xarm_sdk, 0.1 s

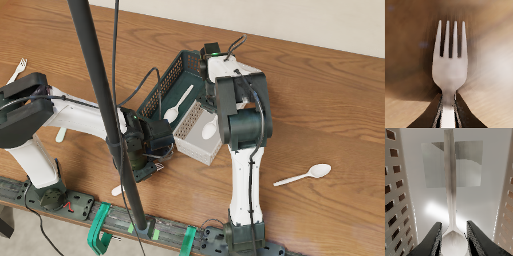R 376 -97 40, 13 -3 -99, -23 -97 0, 26. L 131 62 13, 0 0 -100, -63 -78 0, 13. Camera -278 -197 977, 52 14 -84, 26 -97 0
right.set_servo_cartesian([376.3, -97.4, 39.7, -179.8, -7.5, -13.3])
right.set_gripper_position(236)
left.set_servo_cartesian([131.2, 61.6, 13.0, 179.9, -0.1, -39.0])
left.set_gripper_position(120)

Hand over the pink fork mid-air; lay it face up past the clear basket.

right.set_servo_cartesian([377.2, -97.7, 42.1, -179.7, -7.4, -13.7])
right.set_gripper_position(241)
left.set_servo_cartesian([129.2, 65.8, 13.4, 180.2, 0.3, -38.9])
left.set_gripper_position(0)
